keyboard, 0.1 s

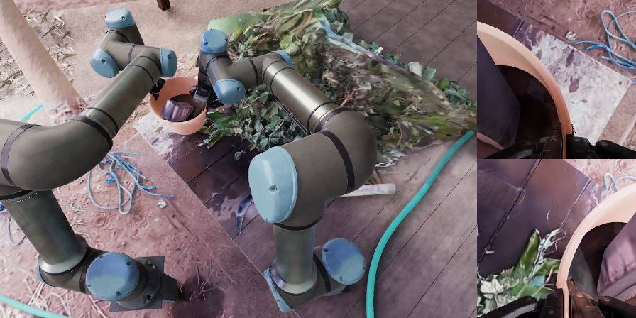R -129 837 654, -20 98 6, -93 -20 30, 6. L -323 837 716, 6 100 -4, -95 7 32, 5. Camera 1031, -1 88 47, 100 1 0

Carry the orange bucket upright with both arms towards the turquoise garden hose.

R> a2 f8 s2 x6 L> a2 f9 s2 x4
